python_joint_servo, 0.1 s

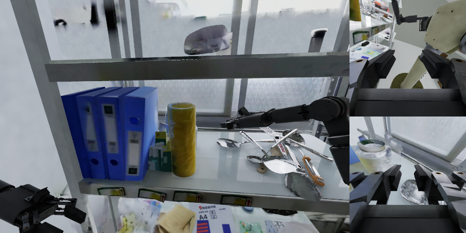R joints -26 68 77 -90 48 82 -13, 754 -220 144, 79 44 -42, 54 -83 15, 27. L joints -118 -64 81 -103 -120 110 26, 363 269 37, -25 -95 -19, -92 17 36, 54. Torso joints 124. Base. Camera 106 1 403, 95 3 -32, 2 -100 -2
right.servo_j([-0.446, 1.186, 1.339, -1.576, 0.835, 1.433, -0.218])
right.gripper.move(0.027)
left.servo_j([-2.058, -1.110, 1.413, -1.805, -2.092, 1.925, 0.446])
left.gripper.move(0.054)
torso.move(0.124)
base.move(0.000, 0.000, 0.000)

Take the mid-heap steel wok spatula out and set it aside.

right.servo_j([-0.479, 1.145, 1.350, -1.736, 0.712, 1.567, -0.047])
right.gripper.move(0.036)
left.gripper.move(0.055)
base.move(0.000, 0.000, -0.001)
